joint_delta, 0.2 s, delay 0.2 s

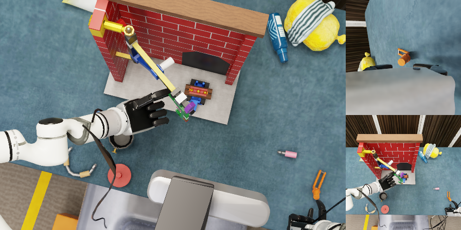R joints 6 -65 55 -97 91 57 11, 255 -405 53, 83 -19 -52, -51 11 -85, 37, tips -13 71 129, -12 130 135, -17 90 80, -35 89 75, -54 94 72. L joints -56 -54 -39 -113 -68 17 -18, 434 40 305, 75 -59 31, 24 -19 -95, 17, tips 20 75 128, 23 116 134, 24 86 78, 40 87 71, 58 93 65. Camera 195 -17 1360, 17 4 -98, 21 -98 0

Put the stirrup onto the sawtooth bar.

R500500500500500500500507t500500500i500500500m500500500l500500500 L481531509493457488516483t500500500i500501500r500500500
